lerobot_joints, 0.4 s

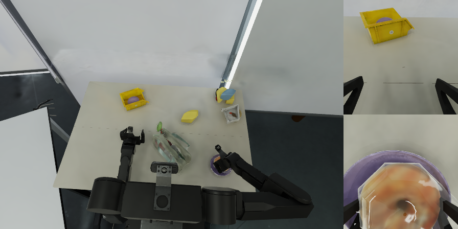R joints -17 70 55 -116 -58 -10 58, 280 -320 60, 16 10 -98, 57 -82 2, 85. L joints -4 -4 1 104 5 -1 -33, 445 225 92, 92 -1 -38, -1 -100 0, 99. Camera -92 -28 1243, 50 2 -86, 7 -100 1
{"right_j1.pos": -17.1, "right_j2.pos": 69.8, "right_j3.pos": 54.8, "right_j4.pos": -115.9, "right_j5.pos": -57.5, "right_j6.pos": -10.2, "right_j7.pos": 57.7, "right_grip.pos": 85, "left_j1.pos": -3.6, "left_j2.pos": -4.3, "left_j3.pos": 0.8, "left_j4.pos": 104.0, "left_j5.pos": 4.7, "left_j6.pos": -1.0, "left_j7.pos": -32.9, "left_grip.pos": 99}

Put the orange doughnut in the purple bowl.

{"right_j1.pos": -16.7, "right_j2.pos": 68.9, "right_j3.pos": 55.3, "right_j4.pos": -115.0, "right_j5.pos": -57.4, "right_j6.pos": -9.9, "right_j7.pos": 57.6, "right_grip.pos": 97, "left_j1.pos": -3.6, "left_j2.pos": -4.3, "left_j3.pos": 0.8, "left_j4.pos": 104.0, "left_j5.pos": 4.7, "left_j6.pos": -1.0, "left_j7.pos": -32.9, "left_grip.pos": 99}
